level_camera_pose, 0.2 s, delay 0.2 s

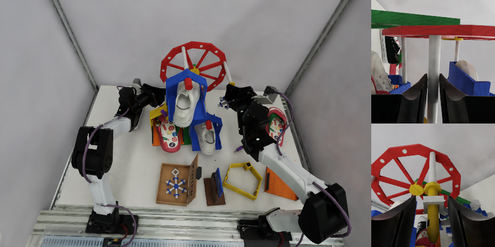R 202 575 558, 3 -11 99, 71 71 6, 45. L -63 681 640, 73 -1 68, -5 -100 4, 14. Camera 931, 2 82 57, 100 -3 0
R550644389503489599571571506045 L484670410573499568495400504014

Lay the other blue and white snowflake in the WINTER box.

R550644390503489599571571506001 L484670410573499568495400504000
